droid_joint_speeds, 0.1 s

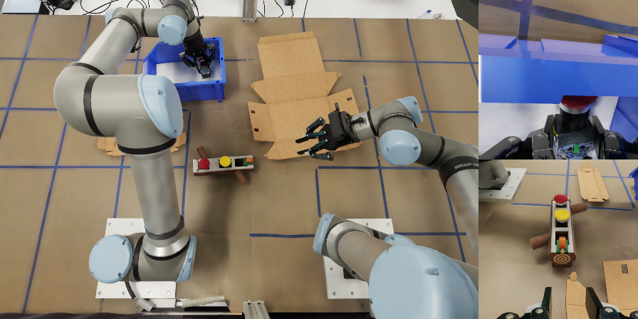R joints 70 -104 136 -96 -46 -126, 328 -151 173, -7 76 -64, 100 9 0, 36. L joints -90 -131 -72 -77 79 -11, 694 180 71, -18 -21 -96, 21 -96 17, 39. Camera 28 52 959, 31 -1 -95, 0 -100 1

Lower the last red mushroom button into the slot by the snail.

[0.00, 0.00, 0.00, 0.00, 0.00, 0.00, 0.60, 0.07, 0.26, 0.34, -0.58, -0.03, 0.13, 1.00]
